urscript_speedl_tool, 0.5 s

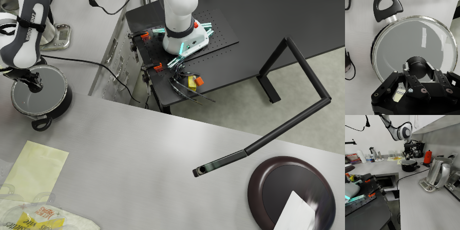R -581 833 425, -1 100 3, 99 1 -11, 44. Camera 1005, 0 95 33, 100 0 0

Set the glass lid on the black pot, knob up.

speedl(in_tool([0.001, -0.003, 0.001, 0.00, 0.00, 0.00]), a=5)
rq_move(241)
